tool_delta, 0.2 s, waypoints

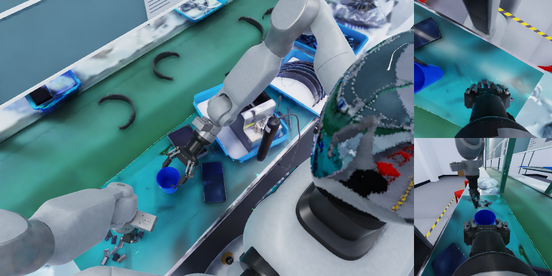R -129 879 381, -62 53 -58, -68 0 73, 73. L -216 944 217, 0 100 0, -30 0 -96, 27. Camera 964, 0 85 53, 100 0 0

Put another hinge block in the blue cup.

R500500500500500500487 L498499505500500500501
